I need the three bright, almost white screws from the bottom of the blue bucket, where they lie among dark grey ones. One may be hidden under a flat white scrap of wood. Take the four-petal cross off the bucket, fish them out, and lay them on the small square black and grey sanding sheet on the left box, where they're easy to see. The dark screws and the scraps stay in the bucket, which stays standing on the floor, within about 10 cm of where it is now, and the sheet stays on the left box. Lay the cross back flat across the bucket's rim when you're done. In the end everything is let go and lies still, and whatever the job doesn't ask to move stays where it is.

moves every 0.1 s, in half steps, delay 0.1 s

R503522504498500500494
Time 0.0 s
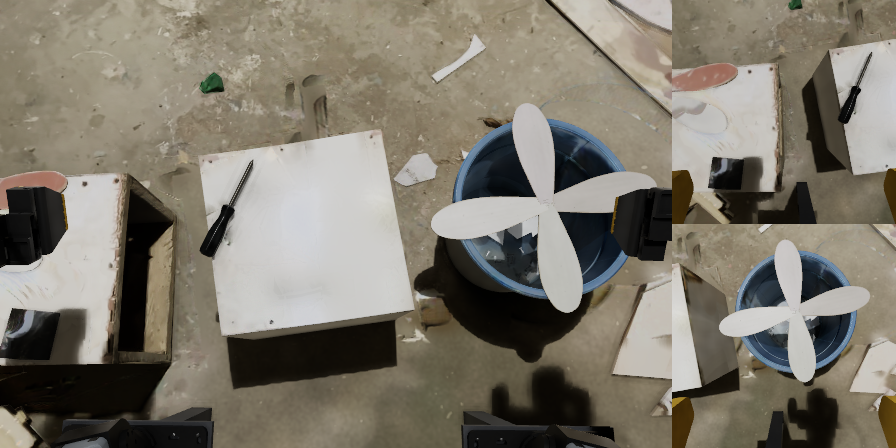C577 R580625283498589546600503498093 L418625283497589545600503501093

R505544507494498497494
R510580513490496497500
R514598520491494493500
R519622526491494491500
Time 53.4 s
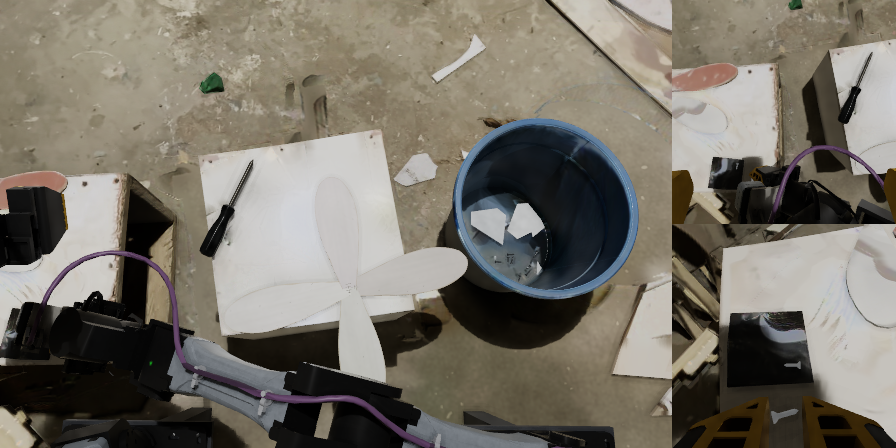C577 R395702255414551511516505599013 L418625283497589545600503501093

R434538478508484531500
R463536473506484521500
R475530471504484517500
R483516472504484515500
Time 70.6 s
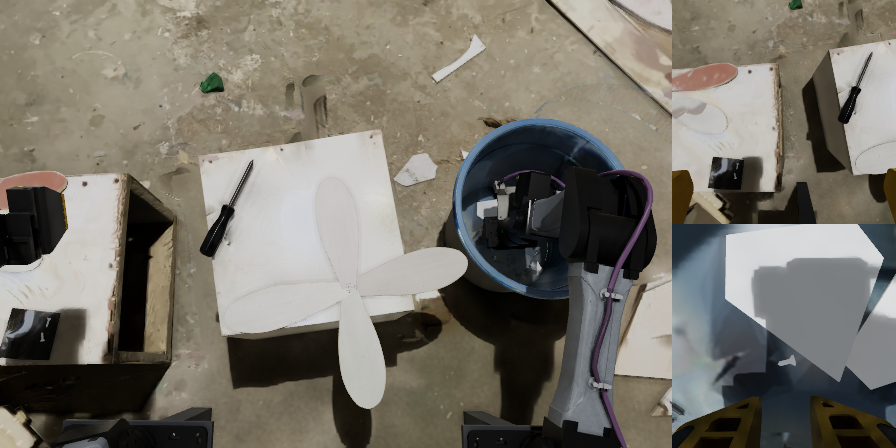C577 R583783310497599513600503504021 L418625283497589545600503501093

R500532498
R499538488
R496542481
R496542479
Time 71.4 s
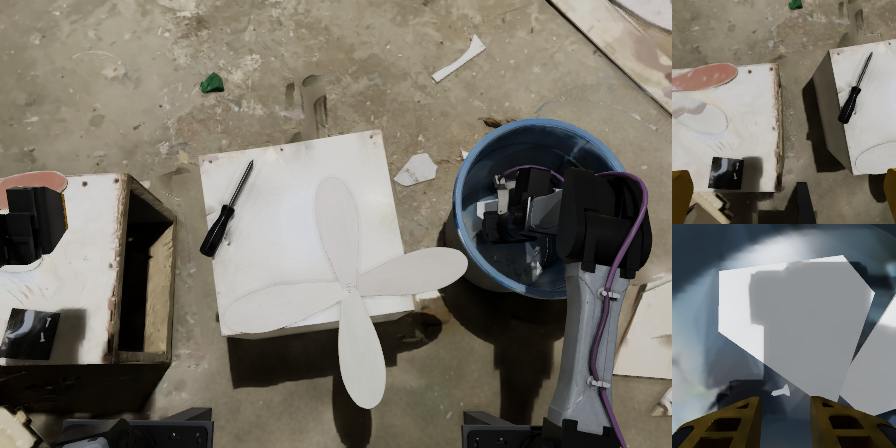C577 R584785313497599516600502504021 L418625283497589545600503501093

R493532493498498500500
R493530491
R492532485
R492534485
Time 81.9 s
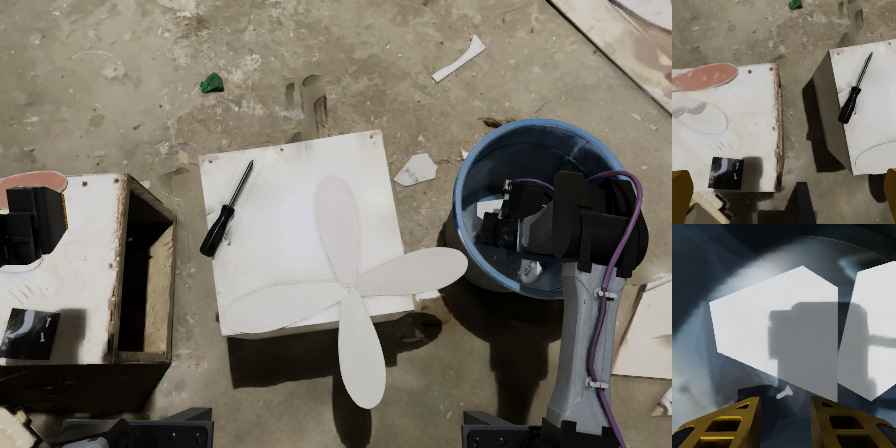C577 R583783314505594533598502478021 L418625283497589545600503501093

R499504494
R499504494
R499504494
R499504494
R499504494
R499504494
R497512496
R495520495
R495524495
R493528487
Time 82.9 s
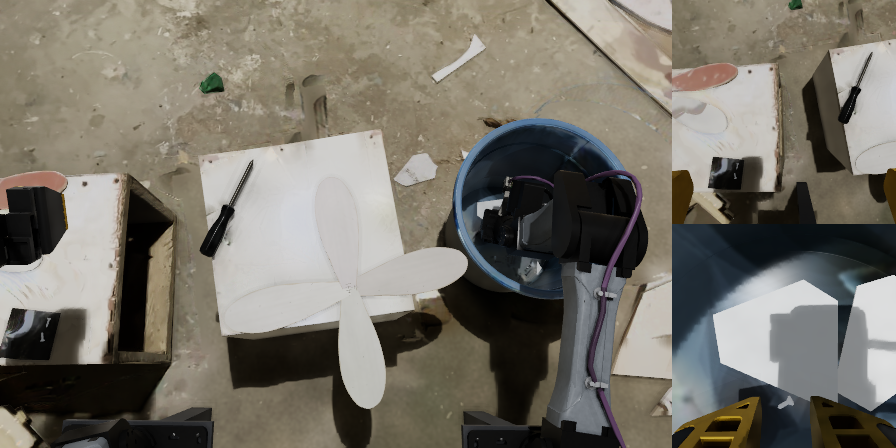C577 R583783317506594534598502478021 L418625283497589545600503501093

R495528477
R495522477
R496518481
R496516483
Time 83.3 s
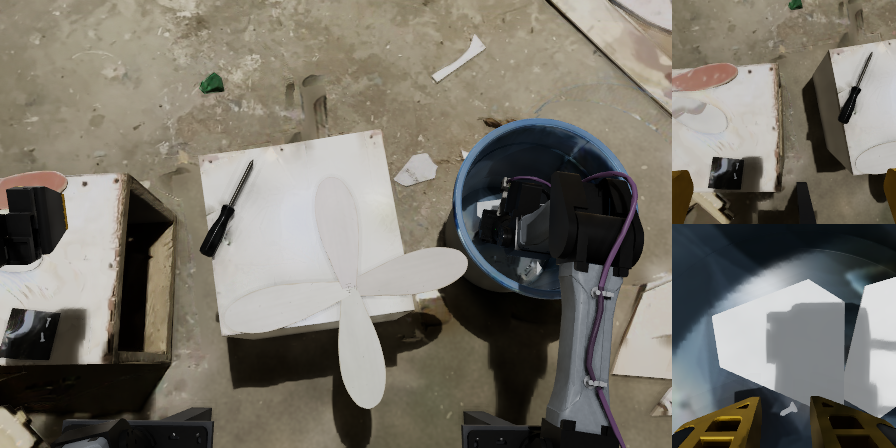C577 R583785316505594534598502479021 L418625283497589545600503501093

R496520483
R496522485
R497522490
R499516494
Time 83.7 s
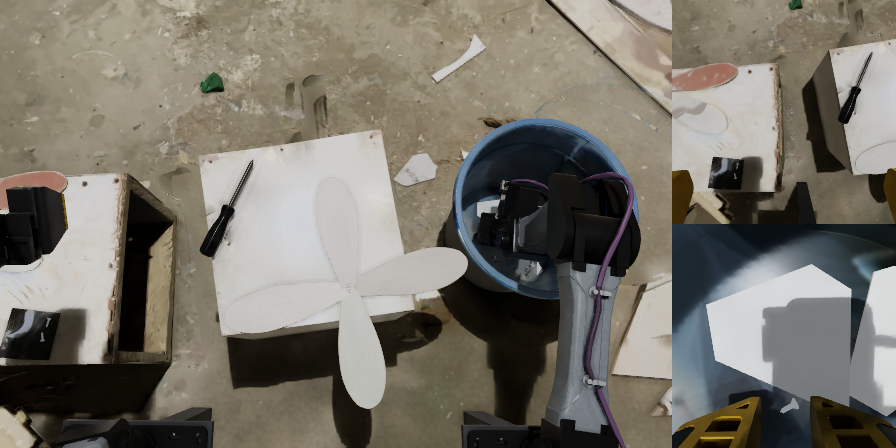C577 R582787315505594533598502479021 L418625283497589545600503501093

R500512496
R500512496
R500510496
R500510496
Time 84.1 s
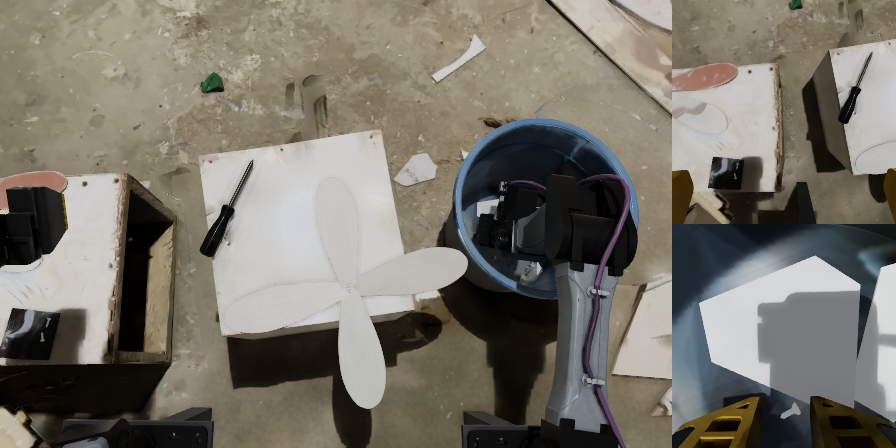C577 R582788315505594533598502479021 L418625283497589545600503501093

R501508494
R501506494
R499506494
R499506494
R501506494
R501506494
R499506494
R498506496
R500506496500500502495
R501506494500500502495
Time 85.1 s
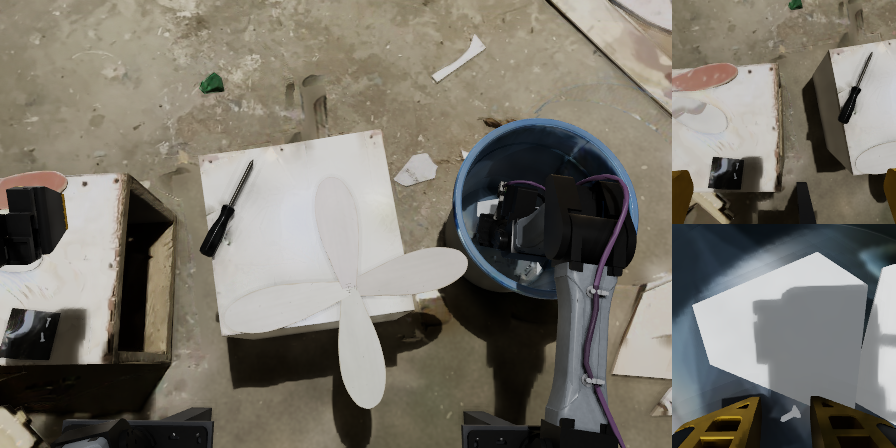C577 R582789315506594533598501479020 L418625283497589545600503501093

R498506496500498502490
R497504496500498504491
R494504497500498504493
R490506497499498506495
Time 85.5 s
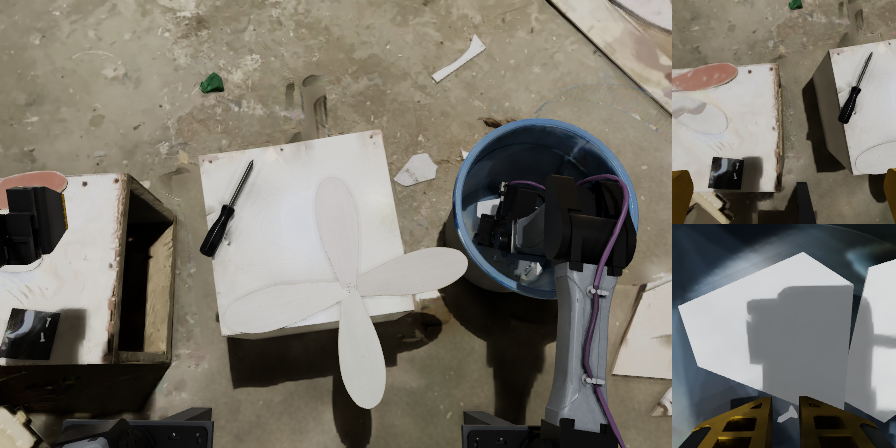C577 R584789315508594532598499478010 L418625283497589545600503501093

R490506497499498506495
R490506497499498506495
R490504497499498506505
R490506497499498506500
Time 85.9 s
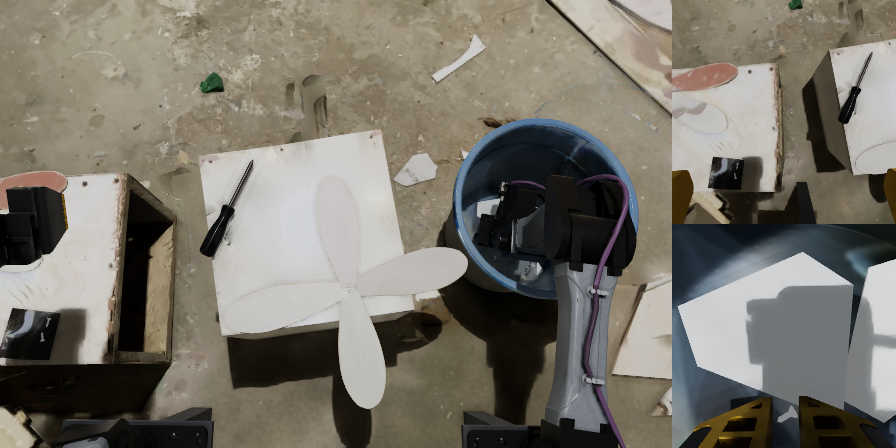C577 R584789315508594532598499478009 L418625283497589545600503501093

R490504497499498506500
R490504497499498506500
R490504497499498506500
R490504497499498506500
R492484501501498506500
R493464505503498506500
R496426502501498506500
R498390500499498506500
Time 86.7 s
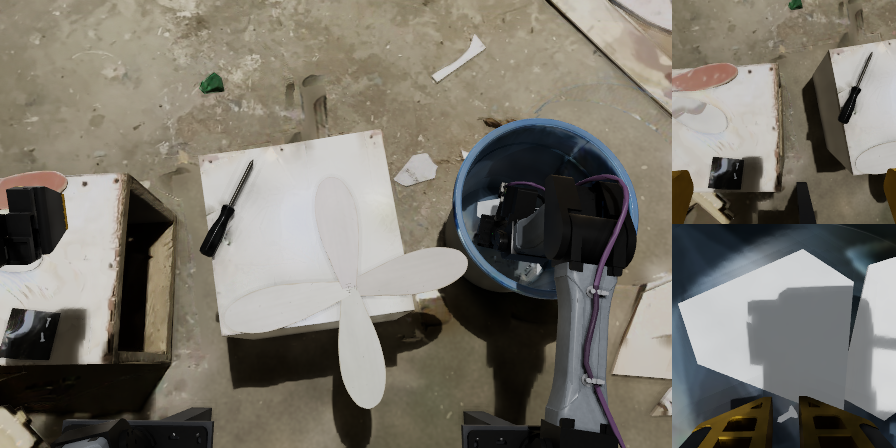C577 R583788313508595531598499478009 L418625283497589545600503501093

R504362517503498506500
R507348539511498505500
R508366537512496503500
R506390519507496505500
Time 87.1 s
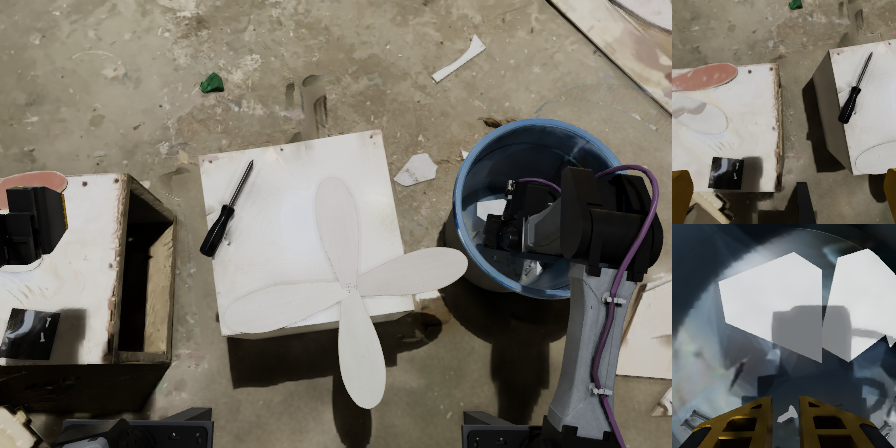C577 R583773311507595530598499478009 L418625283497589545600503501093

R505420505503496504500
R506436499
R505448505
R505454513503496504500
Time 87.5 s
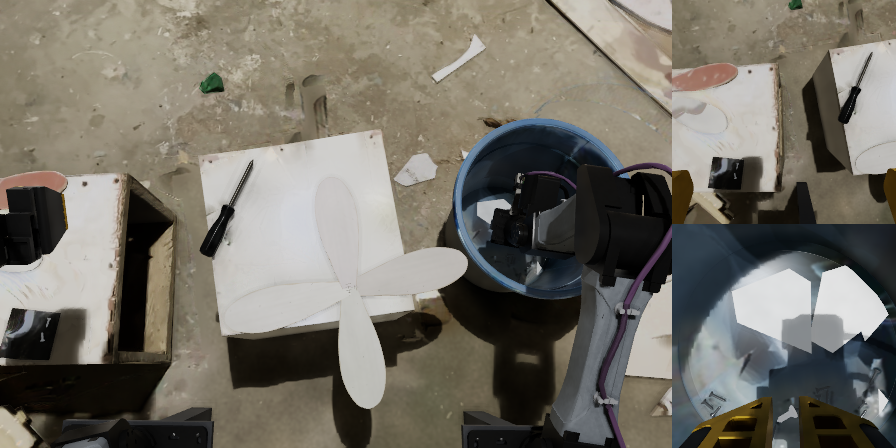C577 R583765311507595530597500478009 L418625283497589545600503501093

R504458519506496503500
R504460519506496503500
R504460521508496503500
R504460521508496503500
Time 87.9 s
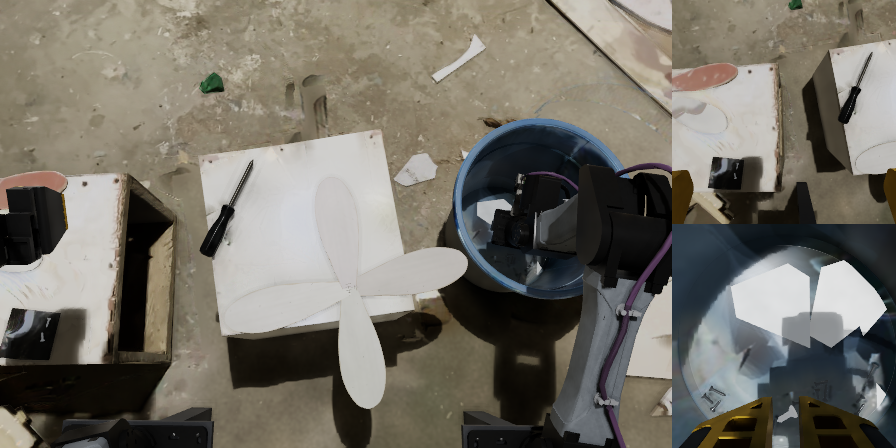C577 R583764310507596529597500478009 L418625283497589545600503501093

R504464521508496503500
R504474519506496501500
R501488508
hold
